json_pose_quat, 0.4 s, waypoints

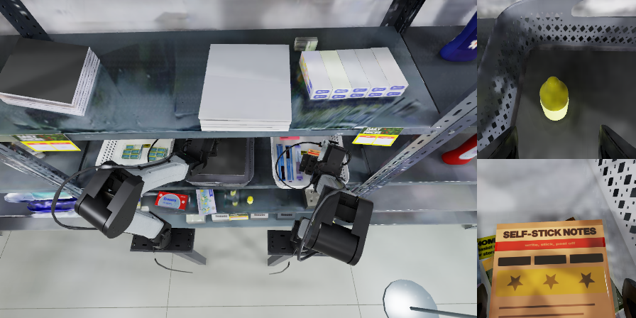R 290 -324 416, 65 -15 -74, -24 -97 -2, 94. L 352 109 470, 79 5 -61, 5 -100 -1, 56. Camera -125 -44 1241, 46 3 -89, 3 -100 -2
{"right": {"position": [0.290, -0.324, 0.416], "rotation": [0.036, 0.926, -0.117, 0.357], "gripper": 0.094}, "left": {"position": [0.352, 0.109, 0.470], "rotation": [0.017, -0.897, -0.022, -0.442], "gripper": 0.056}}

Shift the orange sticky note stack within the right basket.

{"right": {"position": [0.296, -0.324, 0.417], "rotation": [0.043, 0.926, -0.110, 0.359], "gripper": 0.095}, "left": {"position": [0.303, 0.122, 0.514], "rotation": [-0.029, -0.866, -0.081, -0.492], "gripper": 0.055}}
